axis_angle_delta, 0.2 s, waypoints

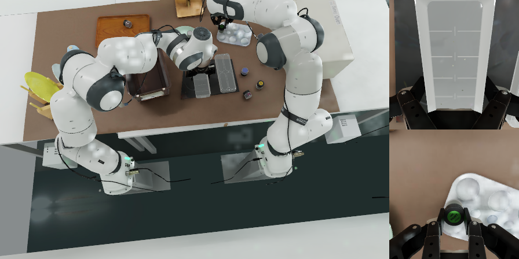R 677 -223 40, 0 0 -100, 2 -100 0, 34. L 384 -70 17, 0 1 -100, 2 -100 -1, 87. Camera -209 7 1086, 28 -2 -96, -10 -99 -1

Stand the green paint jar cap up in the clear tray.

right position: -0.1 0.0 0.1; rotation: 0.62 -0.68 -0.39 0.2; gripper: 0.0
left position: -0.1 -0.2 0.4; rotation: -0.49 0.78 0.39 0.4; gripper: 8.7
